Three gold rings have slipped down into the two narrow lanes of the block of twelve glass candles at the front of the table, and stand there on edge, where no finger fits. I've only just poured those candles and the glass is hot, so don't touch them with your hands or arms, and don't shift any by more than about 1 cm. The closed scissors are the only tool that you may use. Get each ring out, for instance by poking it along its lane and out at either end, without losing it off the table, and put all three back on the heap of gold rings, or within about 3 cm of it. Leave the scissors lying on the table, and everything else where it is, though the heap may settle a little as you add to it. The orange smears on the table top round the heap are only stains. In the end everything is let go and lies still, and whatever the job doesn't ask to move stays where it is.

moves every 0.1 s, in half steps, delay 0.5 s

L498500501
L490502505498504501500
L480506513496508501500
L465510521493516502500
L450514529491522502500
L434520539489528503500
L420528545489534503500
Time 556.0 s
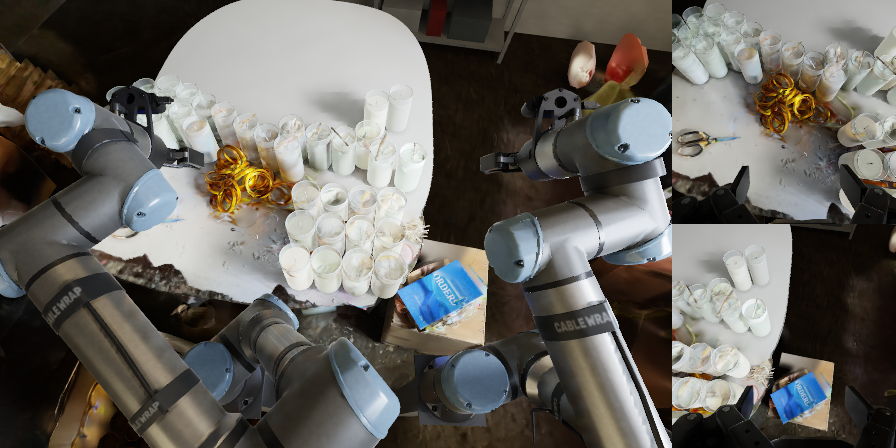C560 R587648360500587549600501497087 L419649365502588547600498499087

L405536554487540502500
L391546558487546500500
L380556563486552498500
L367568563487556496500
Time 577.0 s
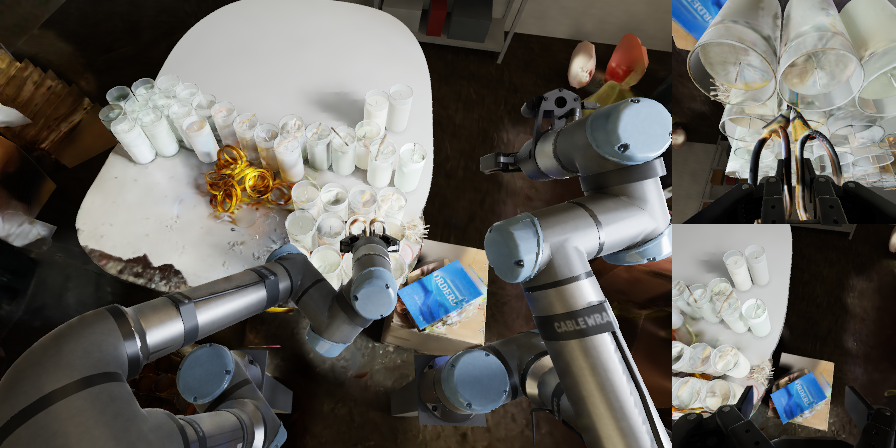C560 R587648360500587549600501497087 L519697349504569572400503503023

L451500504
L459500505
L459500505
L459500505
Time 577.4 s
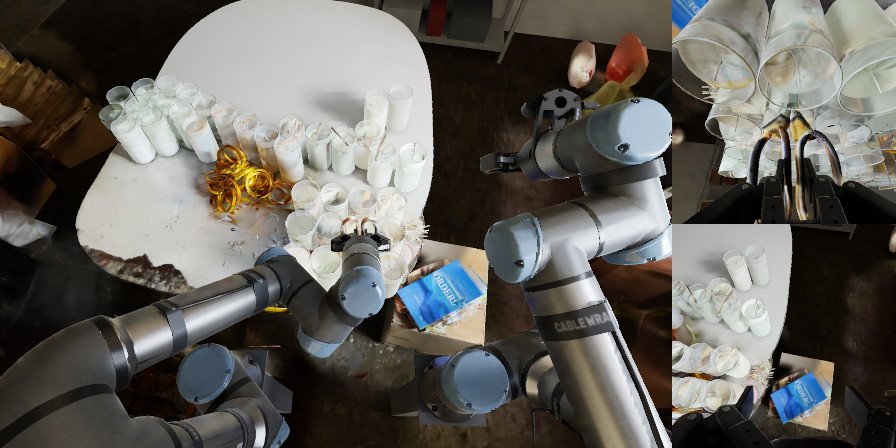C560 R587648360500587549600501497087 L514697350504569572400503503023

L455500504
L453500505
L451498504
L451498504
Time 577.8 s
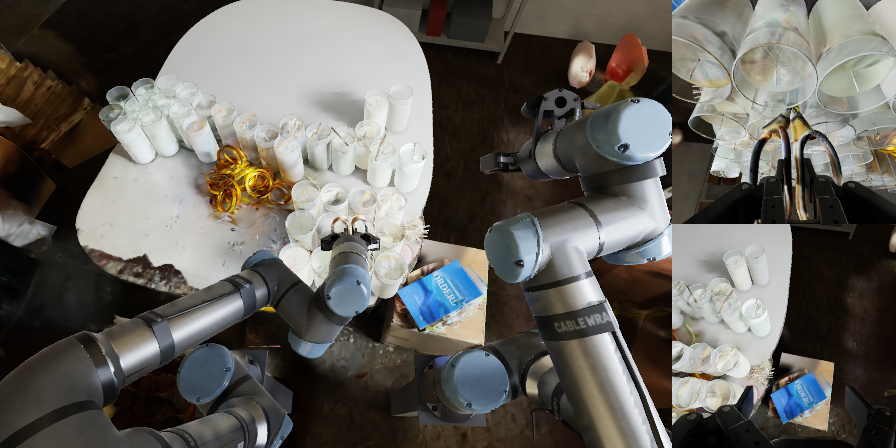C560 R587648360500587549600501497087 L509697351504569572400503503023

L451498504
L459500505
L459500505
L459500505
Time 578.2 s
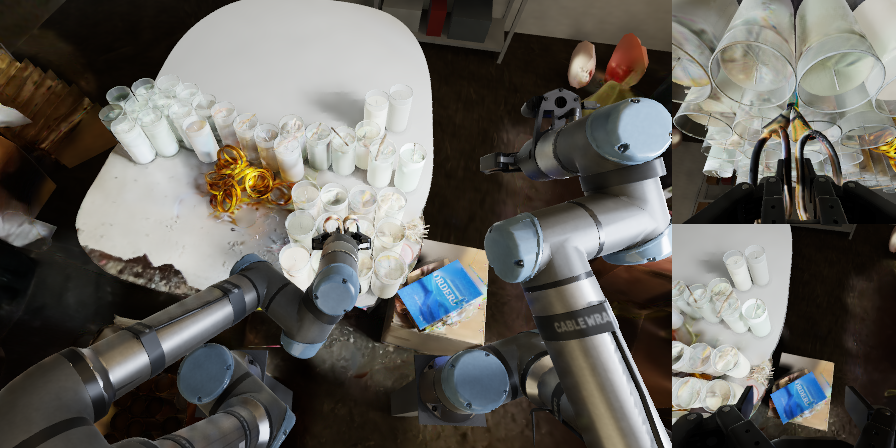C560 R587648360500587549600501497087 L503697351504569572400503503023

L457500504
L455500505
L453500505
L451500504
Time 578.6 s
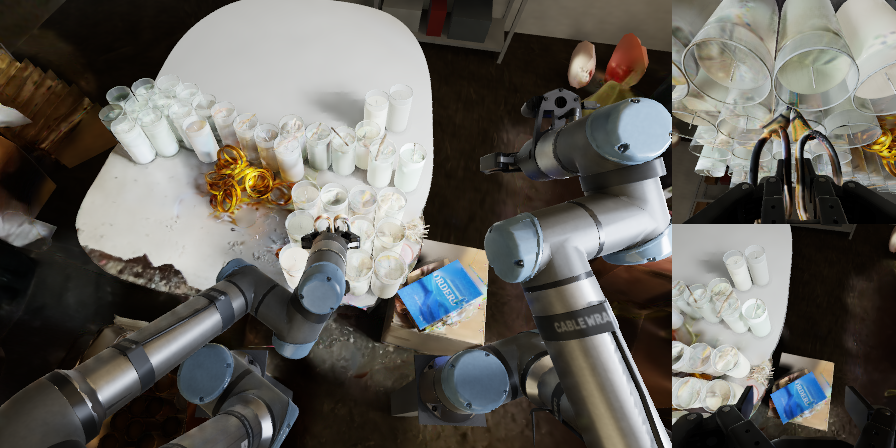C560 R587648360500587549600501497087 L498697352504569572400503503023

L451500504
L460500503
L460500503
L459502505
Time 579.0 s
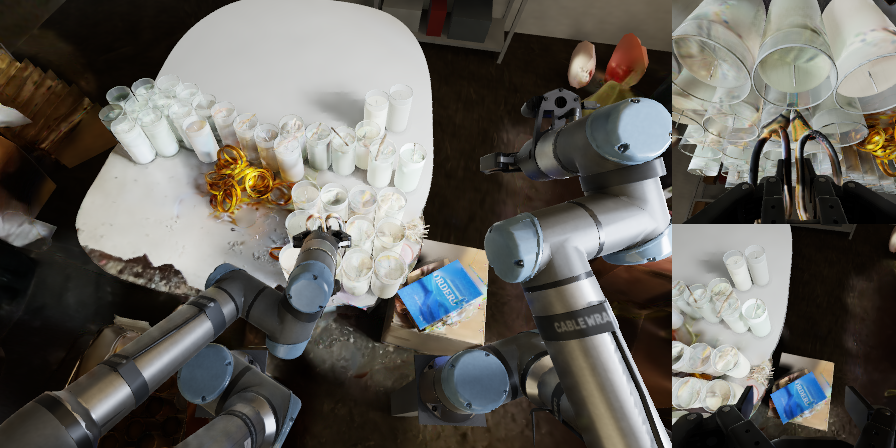C560 R587648360500587549600501497087 L493697352504569572400503503023

L457502504
L453502505
L453500505
L451500504
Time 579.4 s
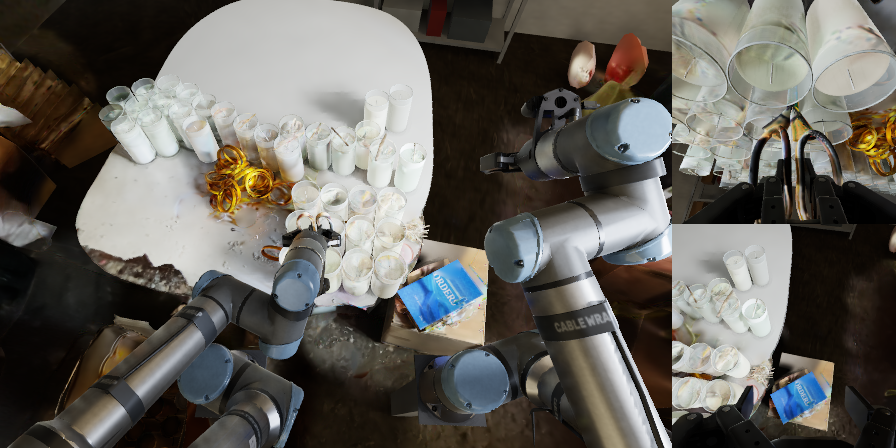C560 R587648360500587549600501497087 L487697353504569572400503503023

L451500504
L460500503
L460500503
L460500503
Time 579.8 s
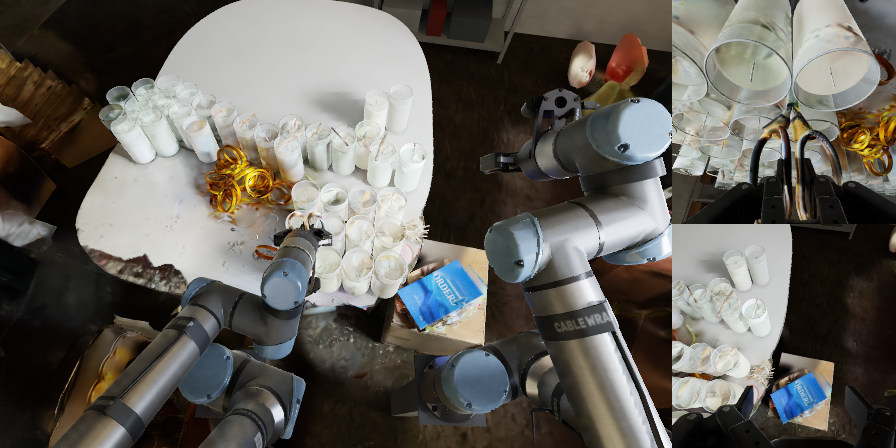C560 R587648360500587549600501497087 L482697353504569572400503503023

L457500504
L455502505
L453502505
L451502504
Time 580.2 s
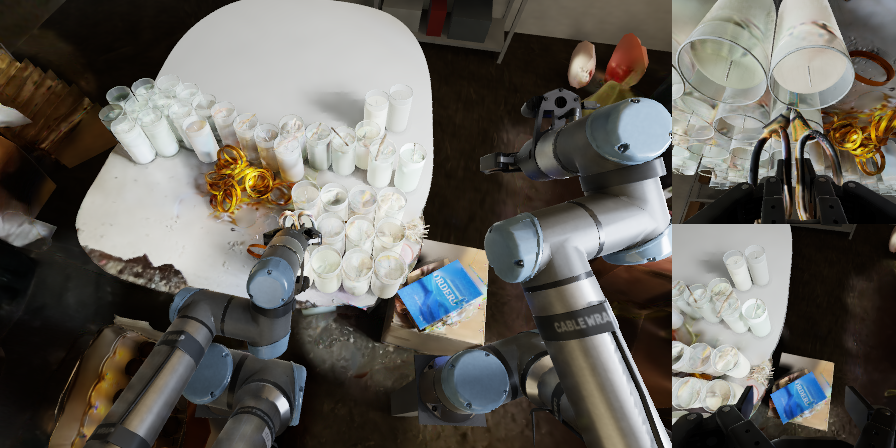C560 R587648360500587549600501497087 L476697354504569572400503503023

L451500504
L459500505
L474470503
L489440501
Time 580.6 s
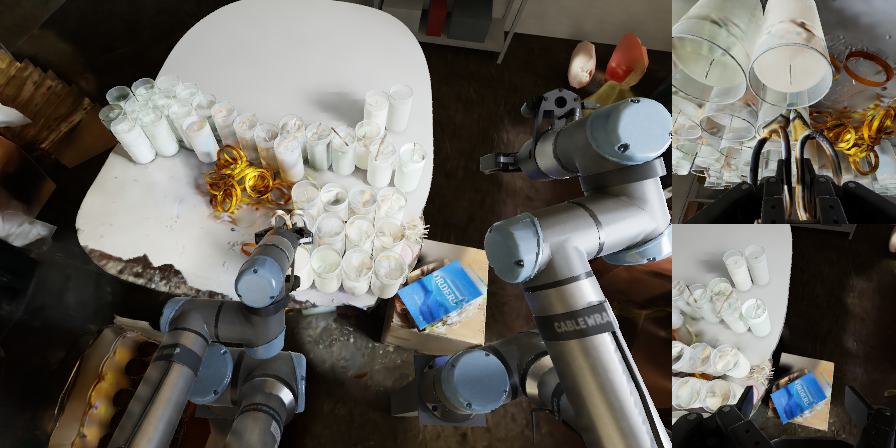C560 R587648360500587549600501497087 L471697355504569572400503503023

L498404499
L502374501
L502356499
L502346499
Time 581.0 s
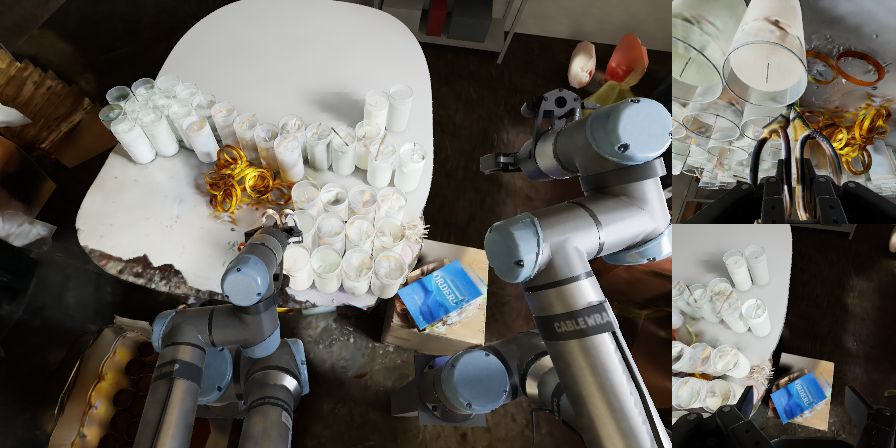C560 R587648360500587549600501497087 L465697355504569572400503503023

L501342498
L501340498
L501378498
L501416498
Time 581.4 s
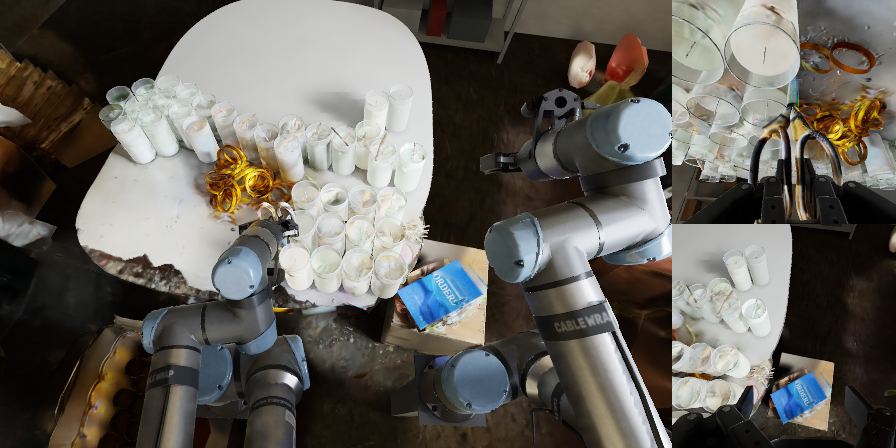C560 R587648360500587549600501497087 L464688355504569572400503503023

L500452500
L500476500
L500488500
L500494500
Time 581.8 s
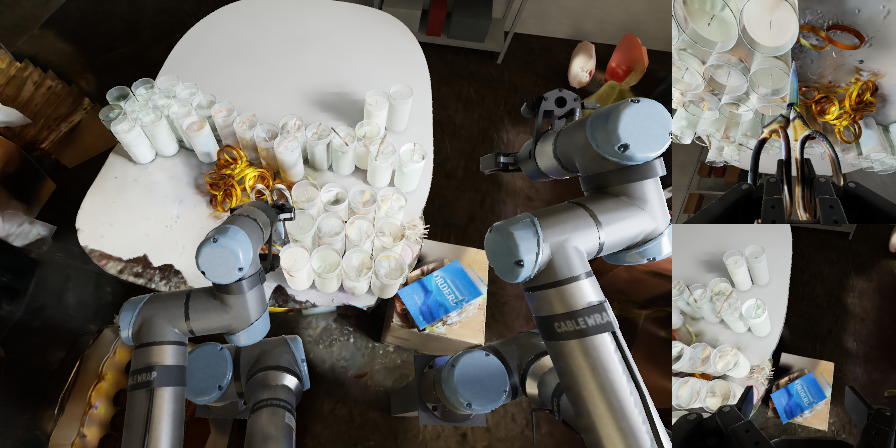C560 R587648360500587549600501497087 L464669355504569572400503503023

hold
hold
L500504500
L500504500
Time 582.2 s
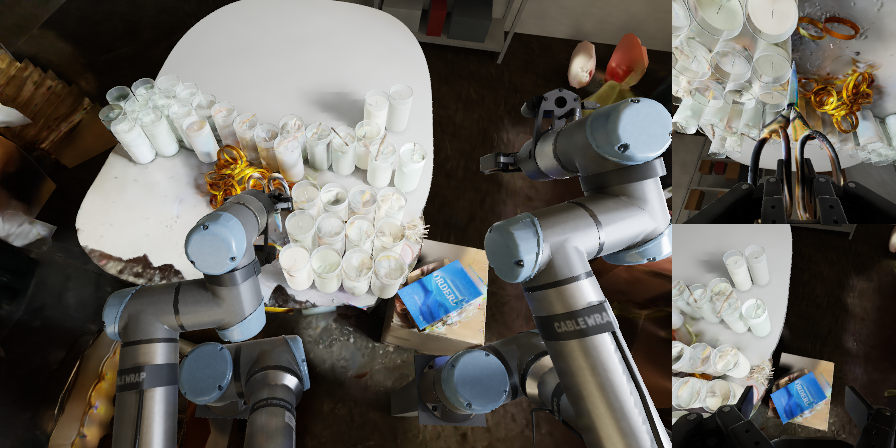C560 R587648360500587549600501497087 L465661355504569572400503503023

L500504500
L503502503
L513496512498498499490
L530488527496498499490
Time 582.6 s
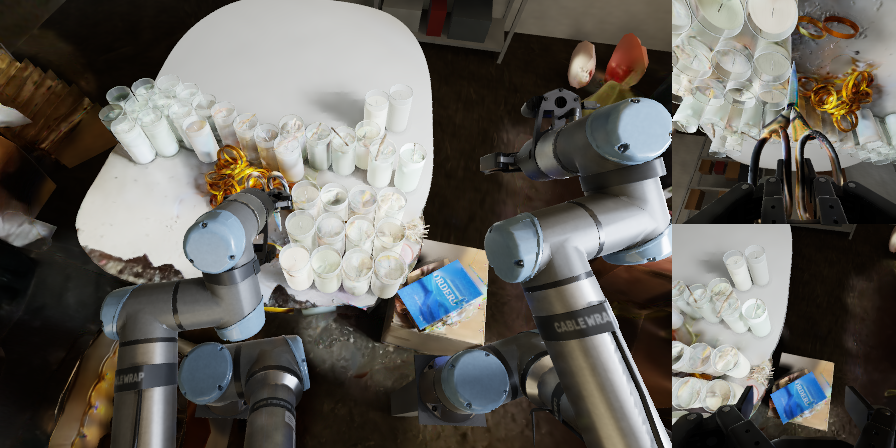C560 R587648360500587549600501497087 L465661355504569572400503503023

L551480546494498498490
L581472565492498500490
L618474582494498500490
L655478591
L694488590
L725500580501500502490
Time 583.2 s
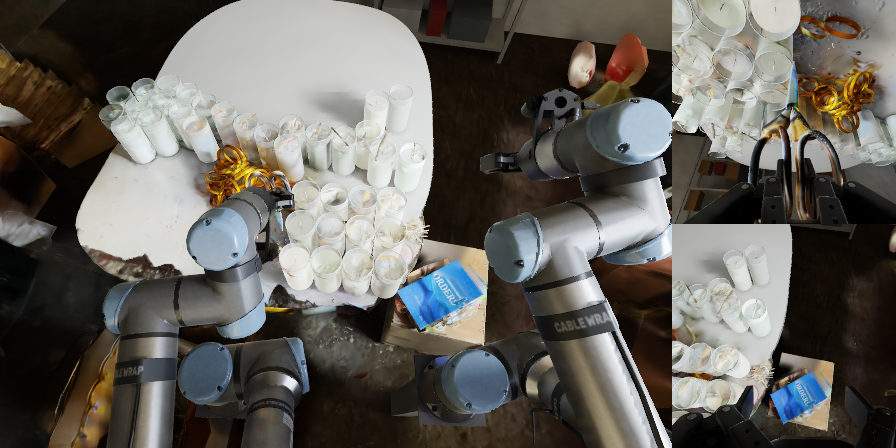C560 R587648360500587549600501497087 L466661357504570572400504502023

L744512563506500502490
L742520542508502500490
L719524522510502501490
L673522507508502500490
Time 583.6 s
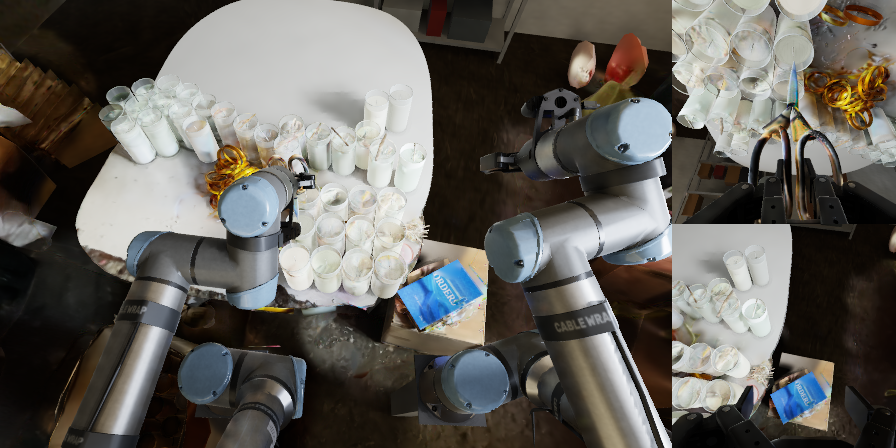C560 R587648360500587549600501497087 L478658365504572570400504501023

L616514501506500500490
L570508497
L536502498
L519498499
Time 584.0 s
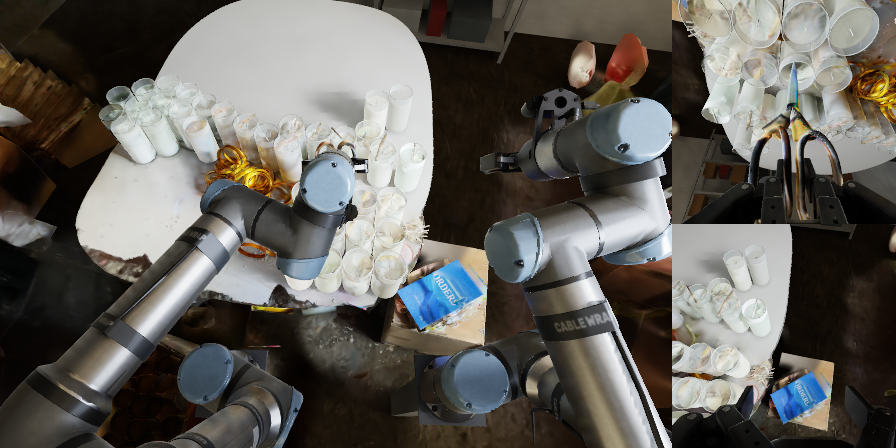C560 R587648360500587549600501497087 L505659374503571570400503502023

L508498500
L504496501
L502496501
hold
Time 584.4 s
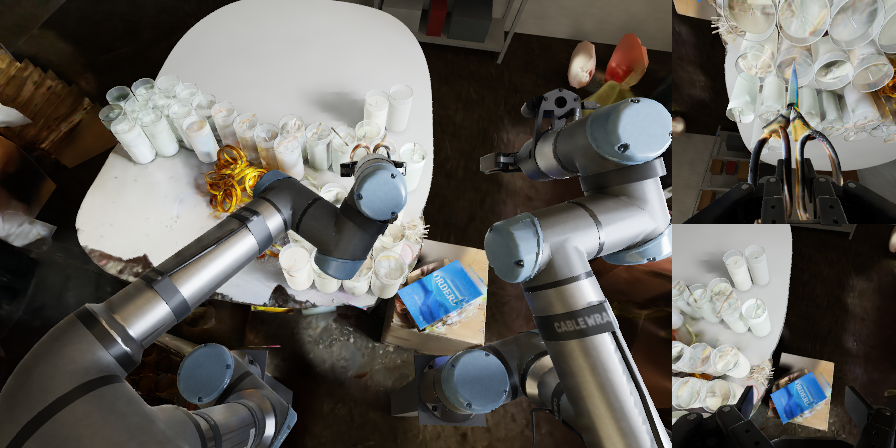C560 R587648360500587549600501497087 L521661375504569572400503502023

hold
hold
hold
hold
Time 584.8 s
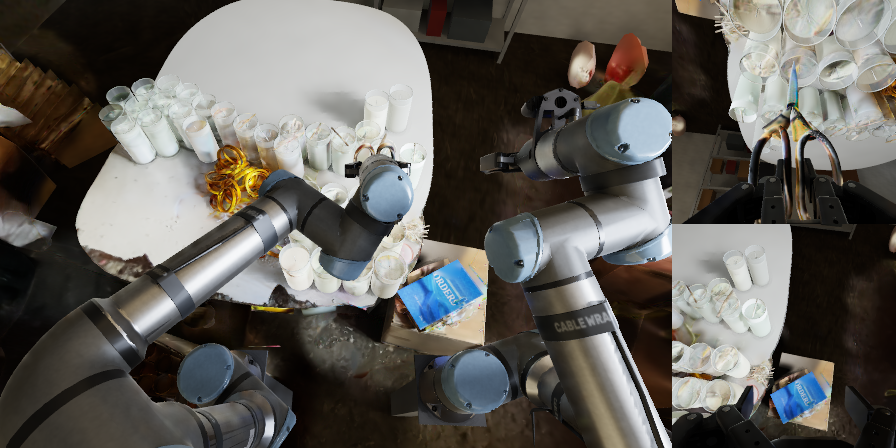C560 R587648360500587549600501497087 L523661375503569572400503502023

L498514499
L498526499
L498536499
L498542499
L500548500
L500550500
L500552500
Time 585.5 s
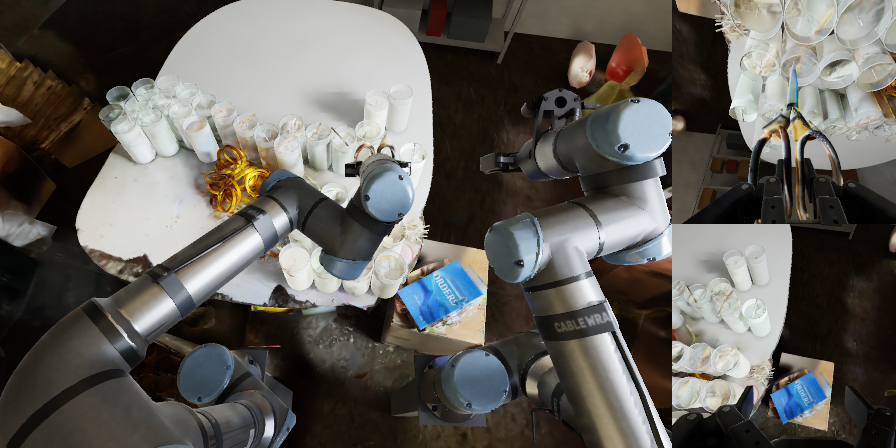C560 R587648360500587549600501497087 L523661375503569573400503502023

L500552500
L500552500
L500552500
L500554500
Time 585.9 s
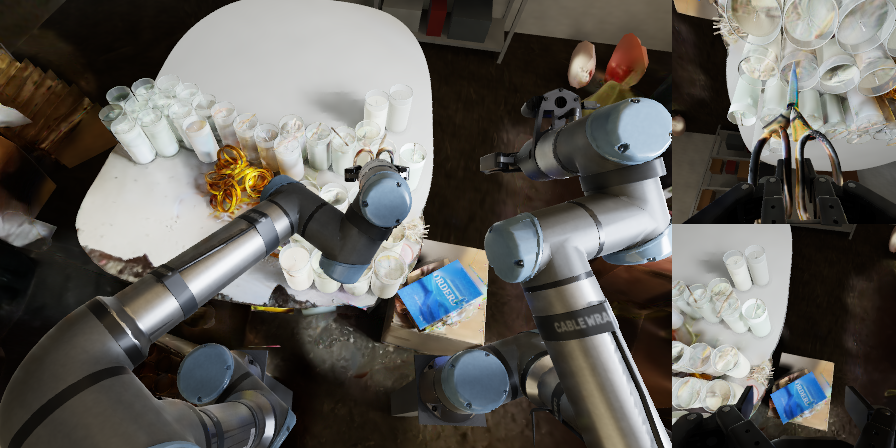C560 R587648360500587549600501497087 L523665375503569573400503502023

L500554500
L500554500
L500554500
L501554498
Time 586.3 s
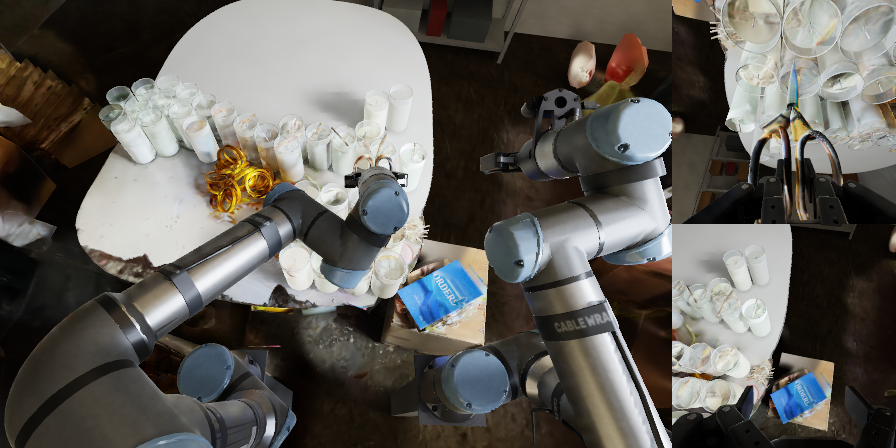C560 R587648360500587549600501497087 L523671375503569573400503502023

L501554498
L501554498
L501552498
L500552500
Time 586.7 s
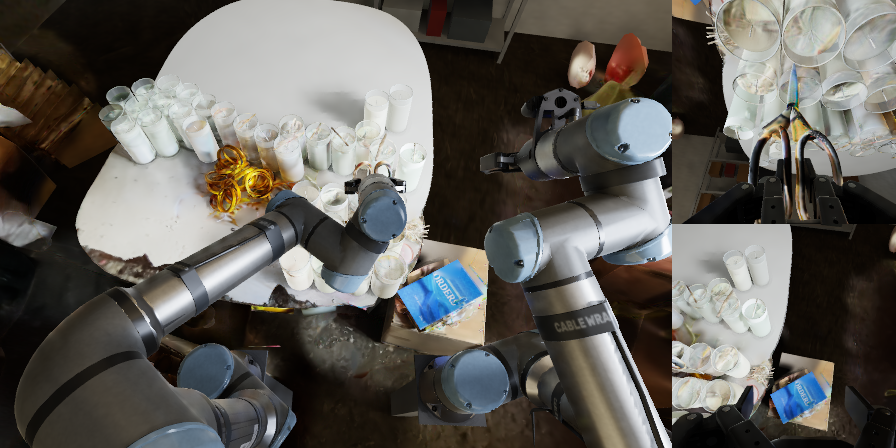C560 R587648360500587549600501497087 L523677375503569573400503502023

L500552500
L500552500
L498554499
L499542498
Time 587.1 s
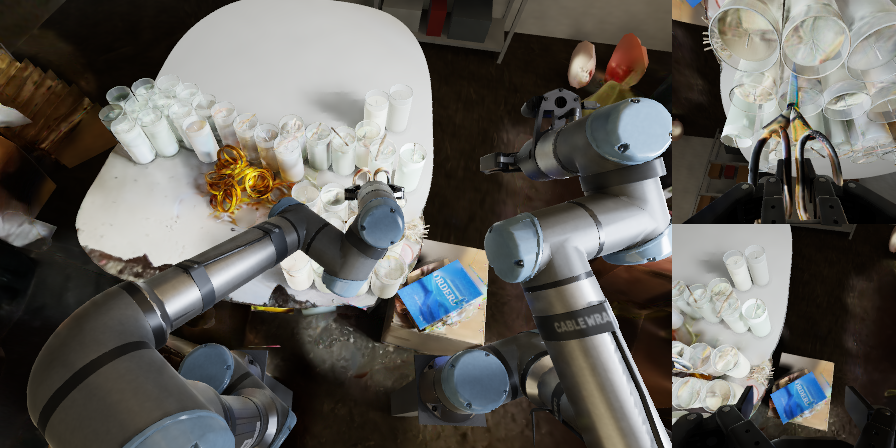C560 R587648360500587549600501497087 L523683375503569573400503502023

L492538500
L484536499
L477538502
L479530502
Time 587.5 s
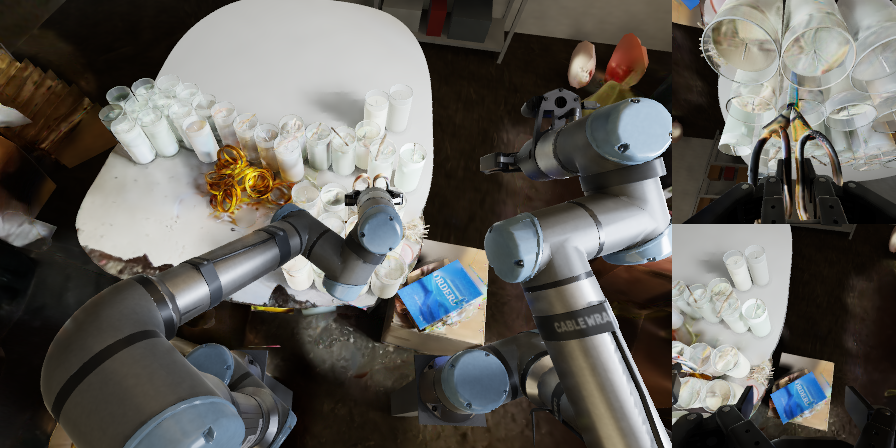C560 R587648360500587549600501497087 L523689375503569573400503502023

L472522502
L468514503
L460510503
L455504504
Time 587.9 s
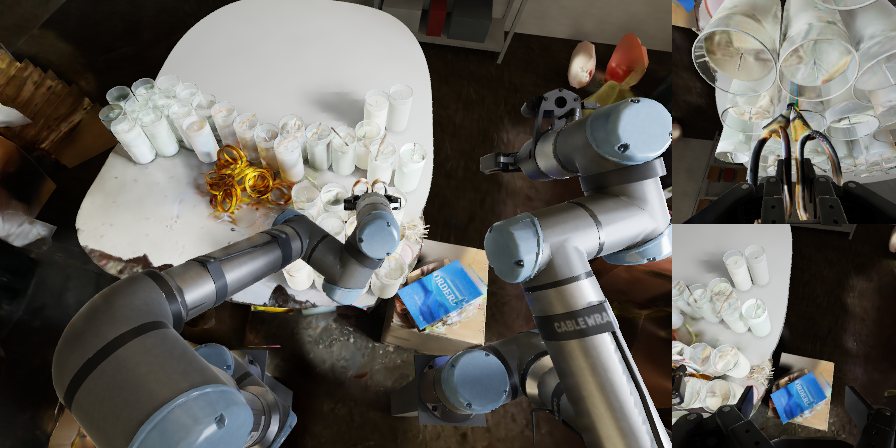C560 R587648360500587549600501497087 L522694375503569573400503502023

L453502505
L451500504
L451500504
L460500503
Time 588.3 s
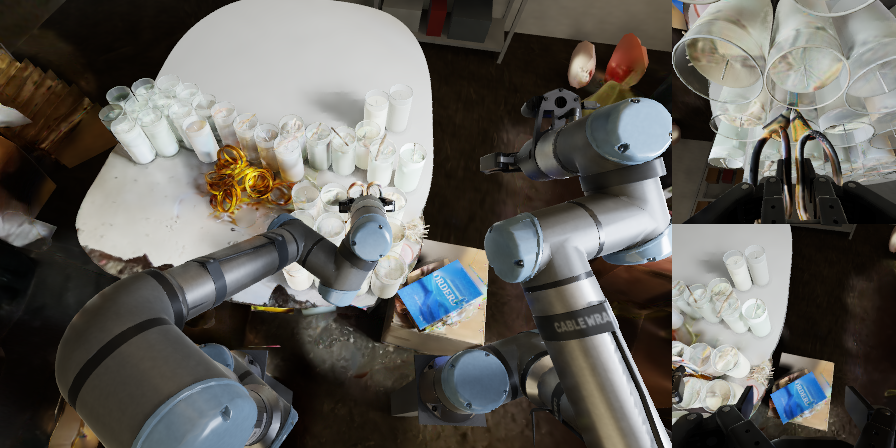C560 R587648360500587549600501497087 L519697375503569572400503502023

L460500503
L460500503
L455500504
L453500503
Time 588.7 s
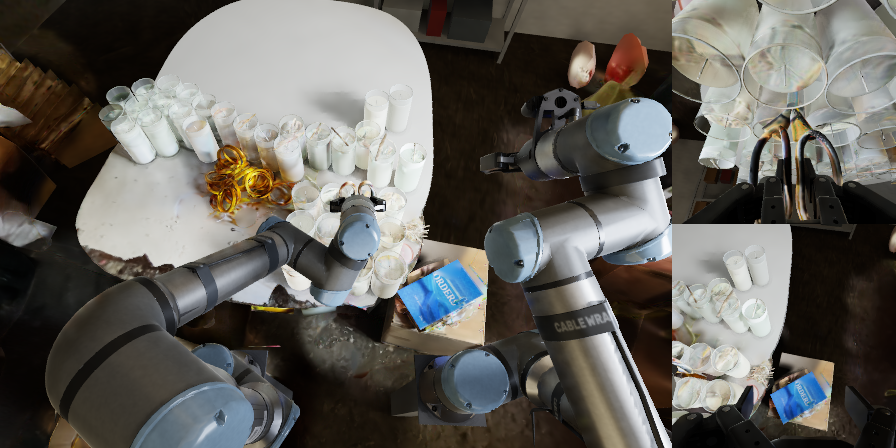C560 R587648360500587549600501497087 L513697376503569572400503502023

L451500504
L451500504
L451500504
L462500503
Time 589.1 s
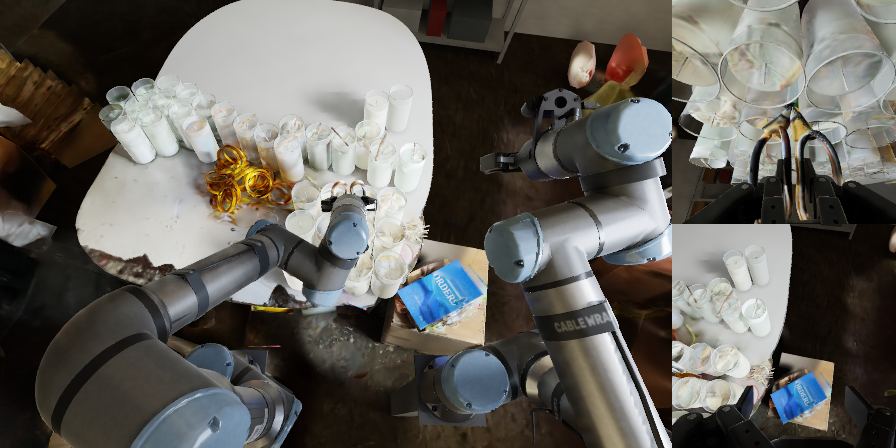C560 R587648360500587549600501497087 L508697376503569572400503502023

L460500503
L460500503
L455500504
L453500503
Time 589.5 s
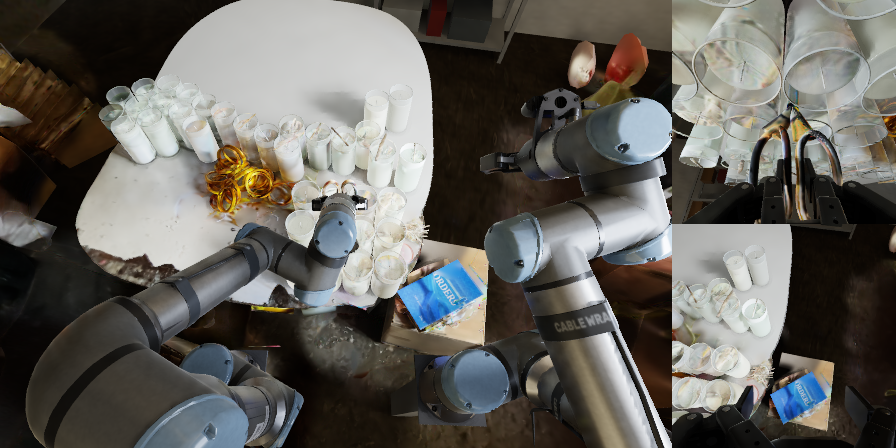C560 R587648360500587549600501497087 L502697377503569572400503502023

L453500505
L451500504
L451500504
L460500503
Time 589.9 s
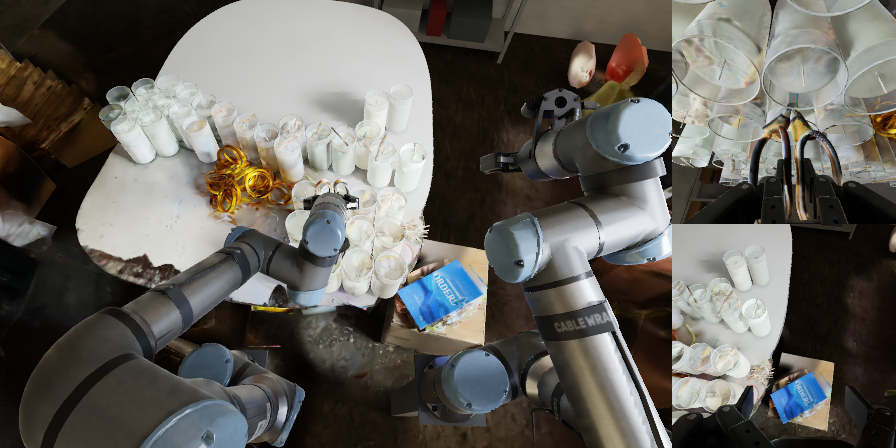C560 R587648360500587549600501497087 L498697377503569572400503502023

L460500503
L460500503
L458502502
L455502504
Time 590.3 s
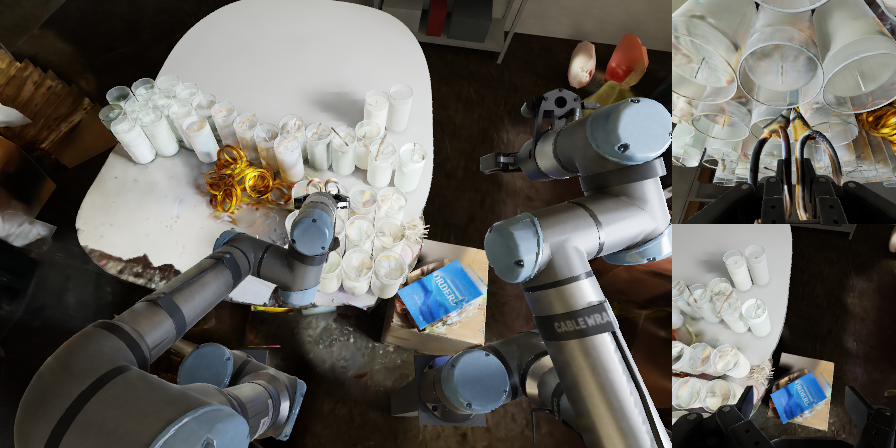C560 R587648360500587549600501497087 L492697378503569572400503502023

L453502503
L451500504
L451500504
L460500503
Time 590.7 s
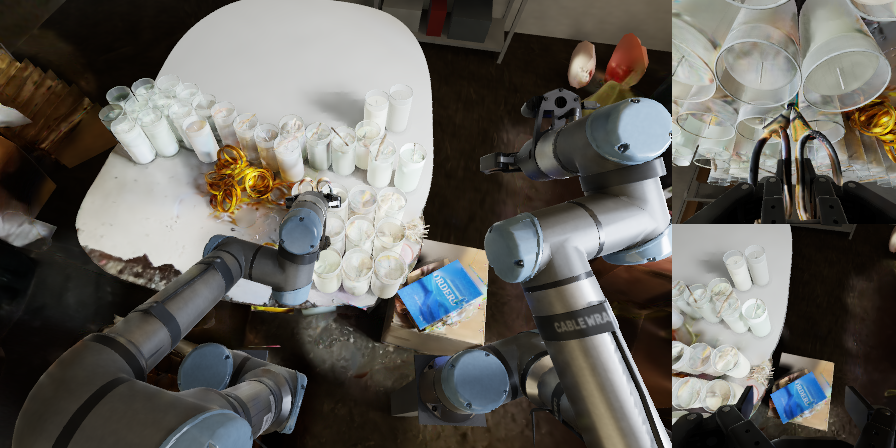C560 R587648360500587549600501497087 L487697379503569572400503502023

L460502503
L460502503
L457502504
L453502503
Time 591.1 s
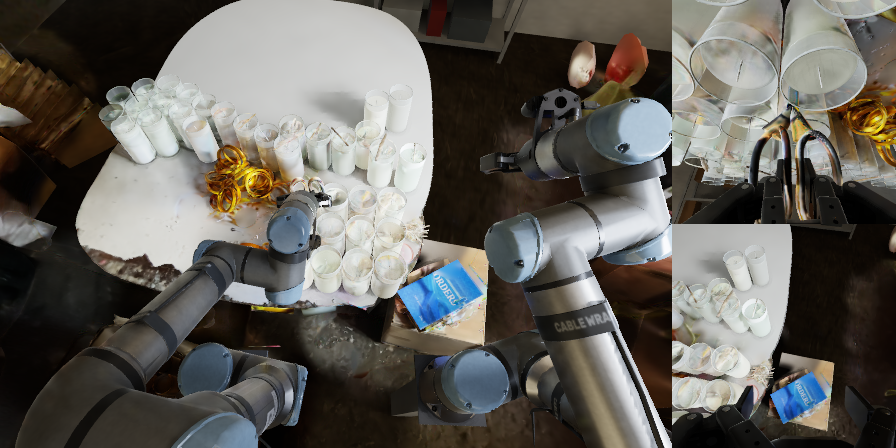C560 R587648360500587549600501497087 L481697379503569573400503502023

L453502503
L451502502
L451500502
L462500503
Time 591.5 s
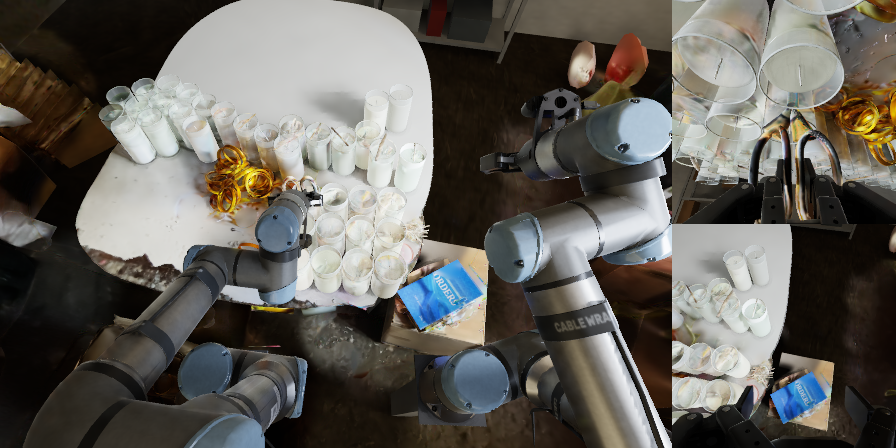C560 R587648360500587549600501497087 L476697380503569573400503502023

L475470501
L490442499
L498406499
L502376501
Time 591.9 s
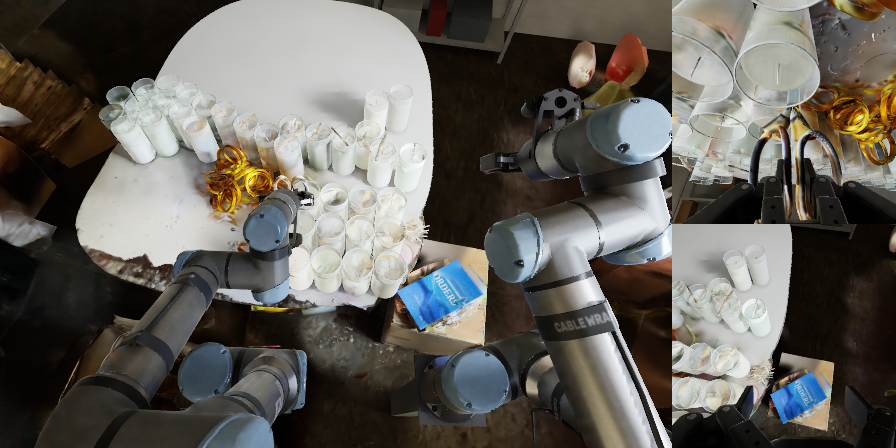C560 R587648360500587549600501497087 L470697380503569573400503502023

L502358499
L501348498
L501342498
L501340498
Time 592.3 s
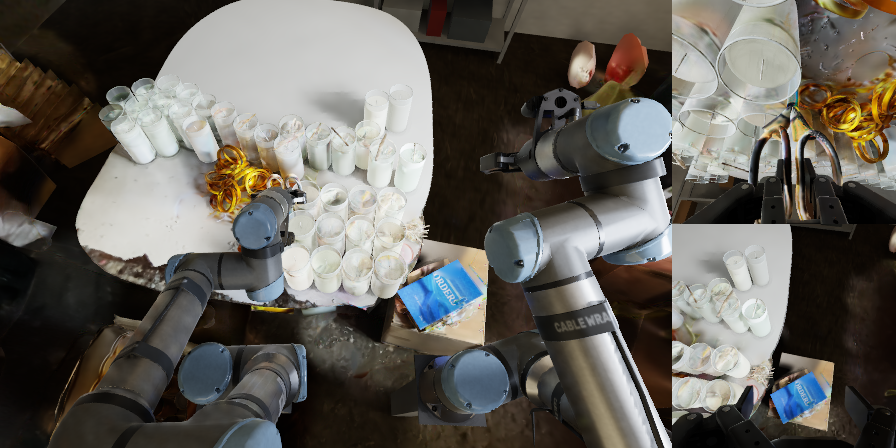C560 R587648360500587549600501497087 L467694381503569572400503502023

L501378498
L501416496
L501452496
L501476498
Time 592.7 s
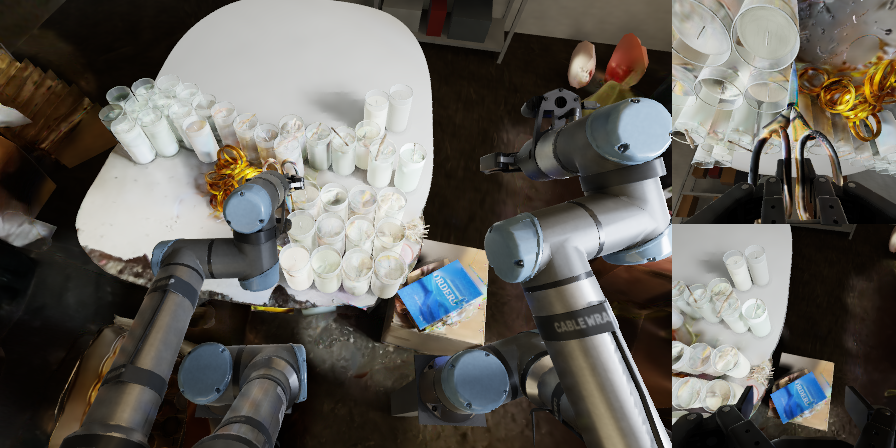C560 R587648360500587549600501497087 L467679381503569572400503502023

L501488498
L500494500
hold
hold
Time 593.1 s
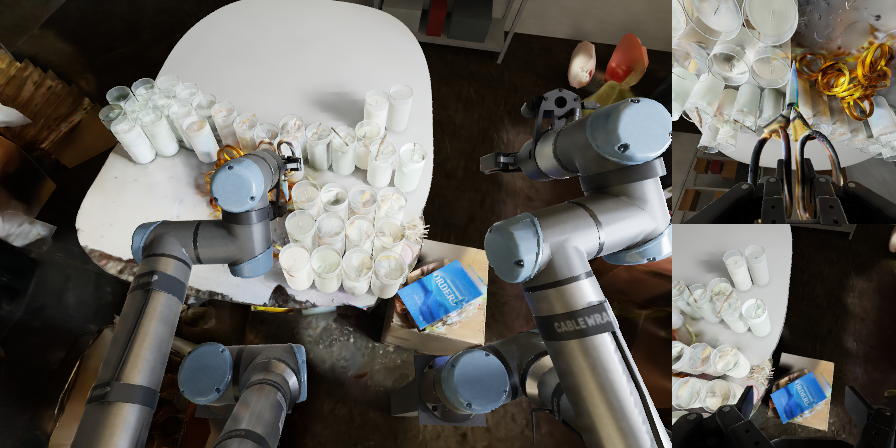C560 R587648360500587549600501497087 L467663381503569572400503502023

hold
hold
hold
L511502499
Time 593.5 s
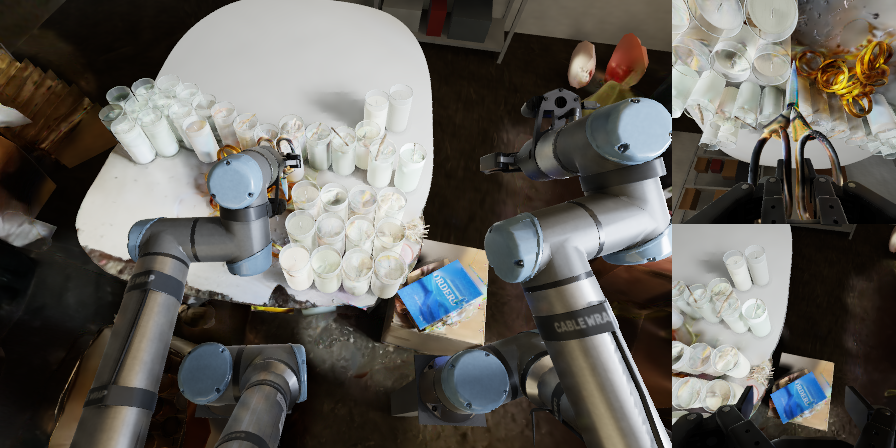C560 R587648360500587549600501497087 L467661381503569572400503502023

L524504497
L535506496
L543506496
L547506495
L549504496
L549504496
L540504497
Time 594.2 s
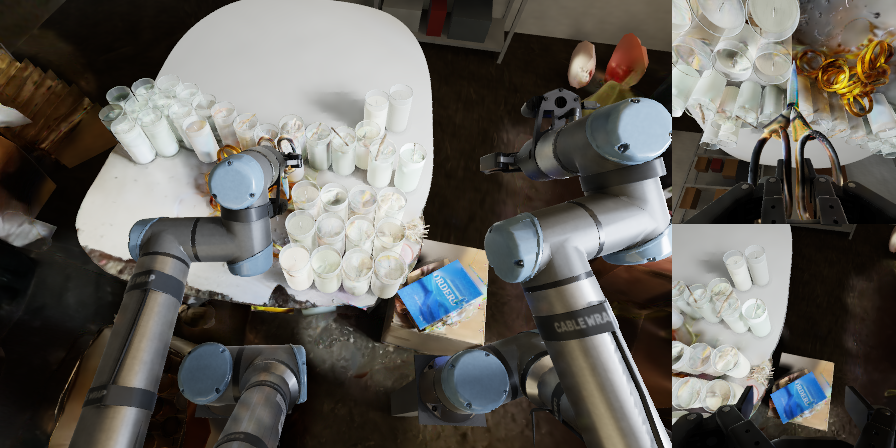C560 R587648360500587549600501497087 L468661380503569573400503502023

L540504497
L540504497
L545504496
L547506495
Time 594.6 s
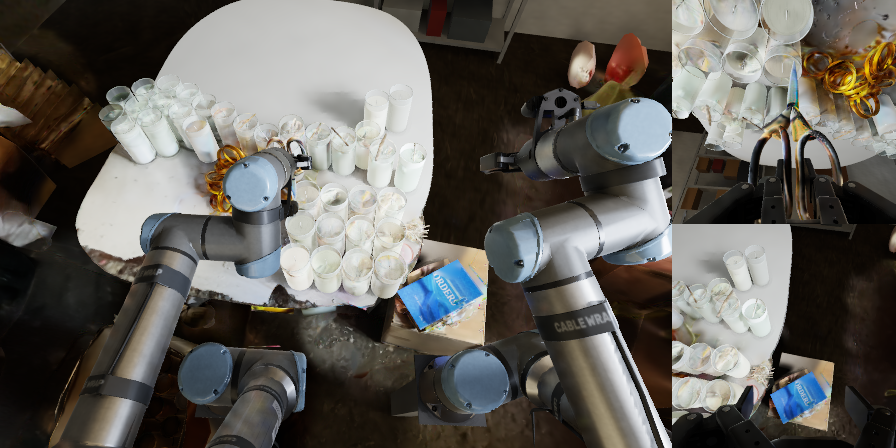C560 R587648360500587549600501497087 L474662380503569573400503502023

L549506496
L549506496
L549506496
L541504495
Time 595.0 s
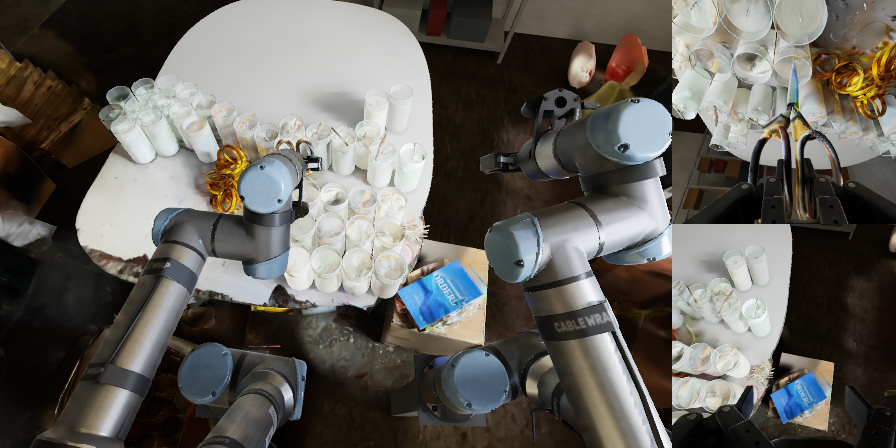C560 R587648360500587549600501497087 L479662379503569573400503502023

L541504495
L543504496
L545504496
L547504495
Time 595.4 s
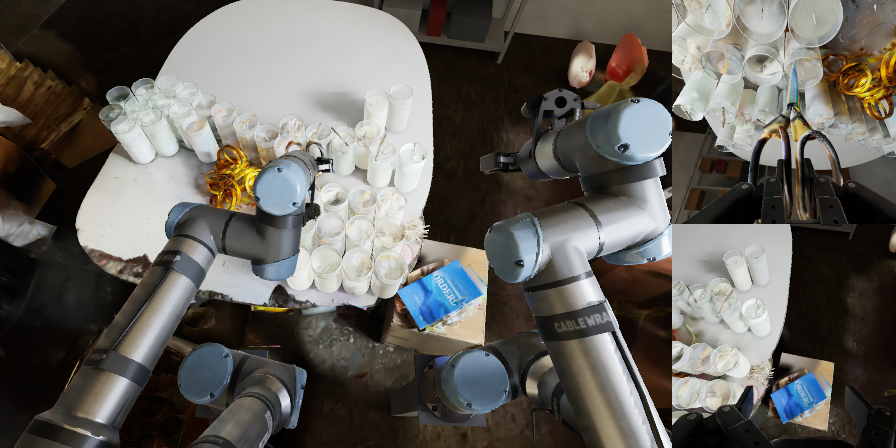C560 R587648360500587549600501497087 L484663379504569573400503502023

L549504496
L549504496
L549504496
L540504497
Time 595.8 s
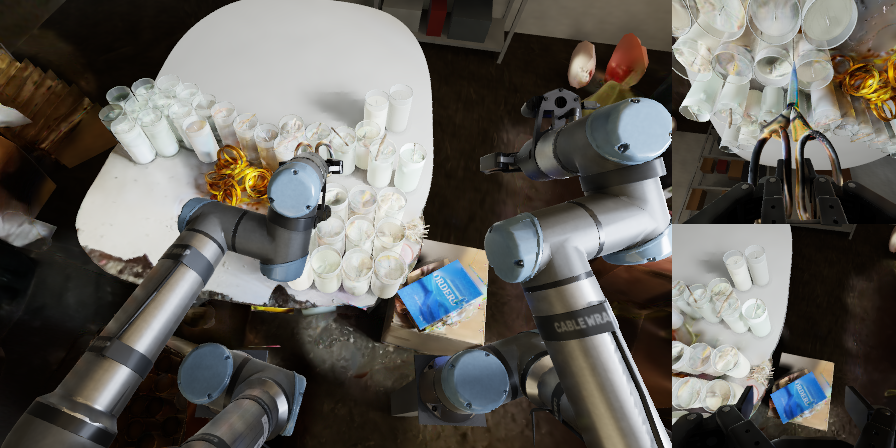C560 R587648360500587549600501497087 L489663378504569573400503502023

L534514497
L525526499
L521536498
L517544499
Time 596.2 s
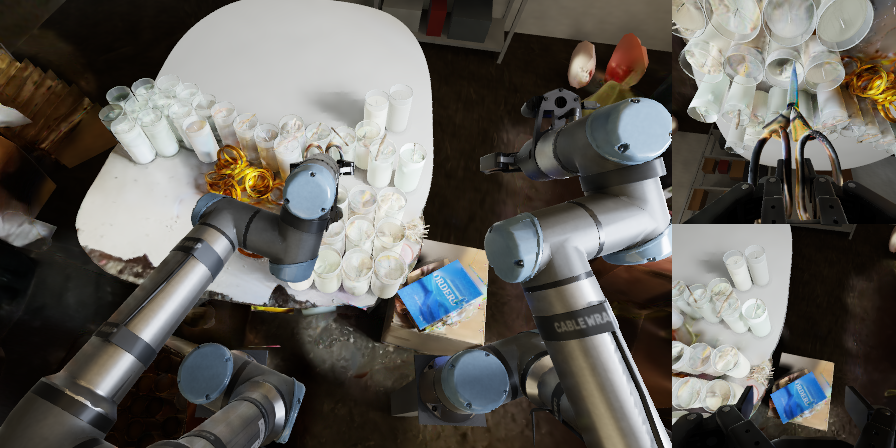C560 R587648360500587549600501497087 L495664377504569573400503502023

L515550498
L515550498
L513546498
L511548499
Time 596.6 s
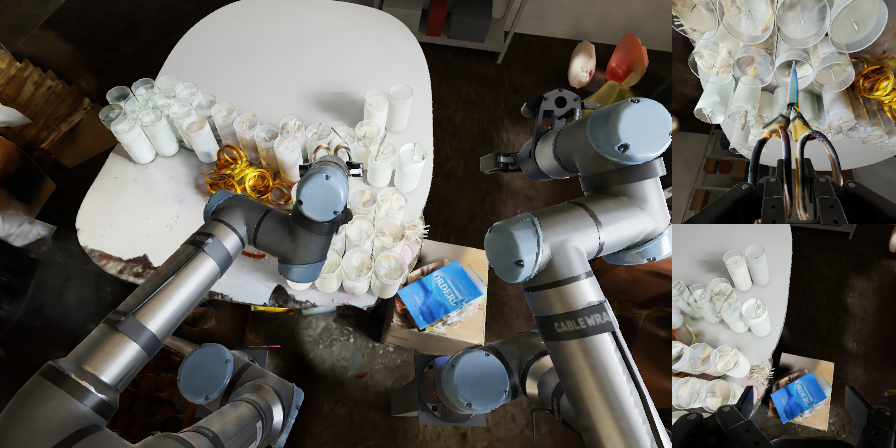C560 R587648360500587549600501497087 L500665377504569573400503502023

L507548498
L502550499
L501552498
L500554500
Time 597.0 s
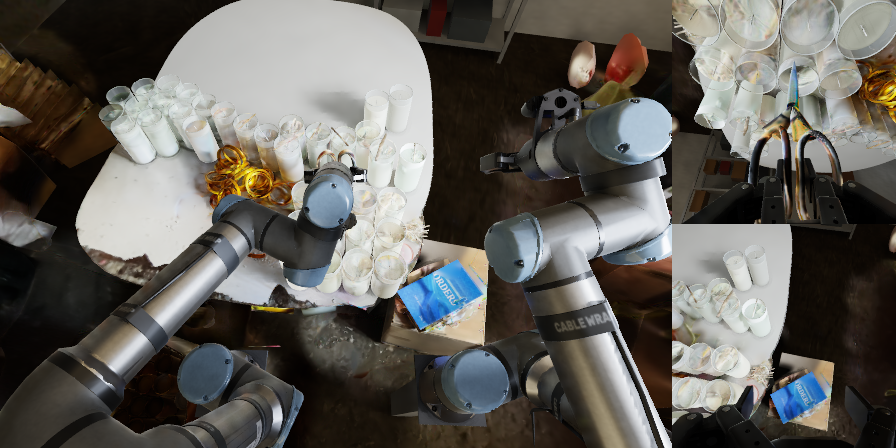C560 R587648360500587549600501497087 L502670377504569573400503502023

L500554500
L500552500
L500548500
L500544500
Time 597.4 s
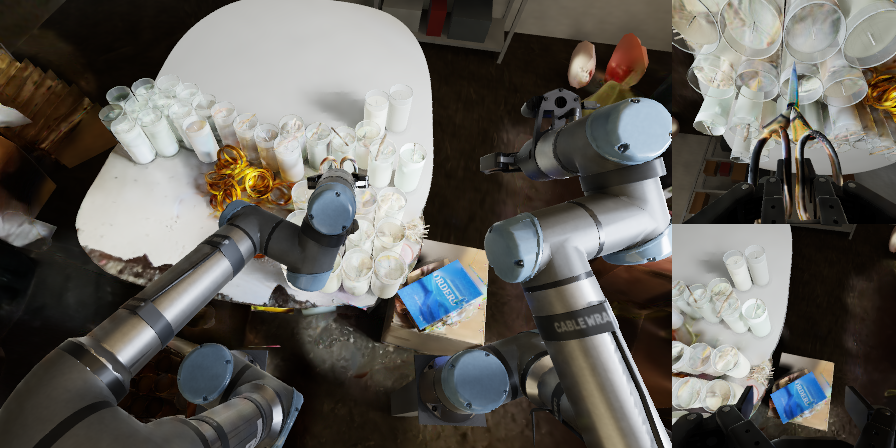C560 R587648360500587549600501497087 L503675377504569573400503502023

L501542498
L501538498
L499536498
L498534499
